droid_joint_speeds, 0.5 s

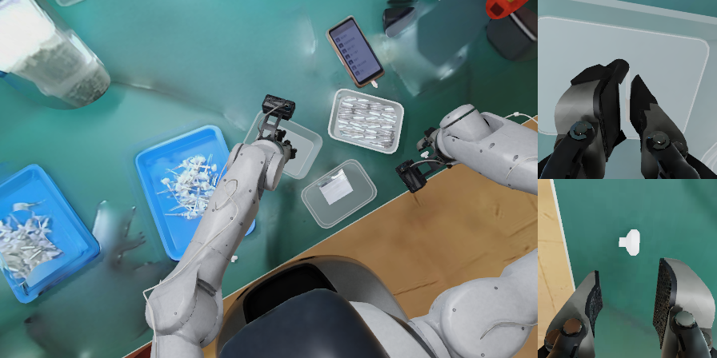R joints -2 0 -31 -102 -83 -47 16, 243 -474 50, 0 0 -100, 99 10 0, 36. L joints 32 -106 -16 -39 35 5 -49, 429 -175 38, 18 -38 -91, -71 -69 14, 1. Camera 260 -40 1360, 8 -5 -100, -48 -88 0

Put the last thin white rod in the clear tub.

[0.00, 0.00, 0.00, 0.00, 0.00, 0.00, 0.00, 0.70, 0.01, 0.00, 0.01, -0.01, 0.01, 0.02, 0.00, 0.90]
